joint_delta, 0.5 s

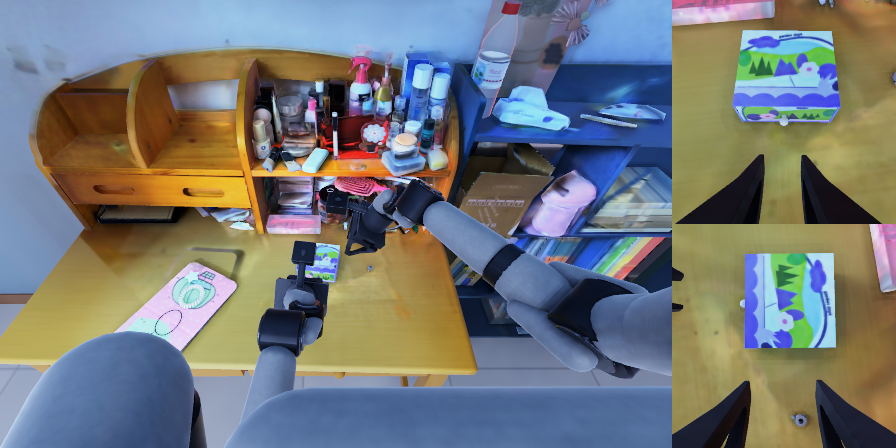R joints -22 12 -36 -86 -27 36 -65, 559 26 106, 7 49 -87, 99 -14 1, 41. L joints 33 8 -11 -129 -10 46 -3, 476 118 67, 76 -11 -64, -14 -99 0, 24. Torso joints 707. Base. Camera 63 62 675, 70 0 -71, 0 -100 0

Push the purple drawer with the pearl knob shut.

R500500500500500500499501 L501502500497503504502501 B500500500
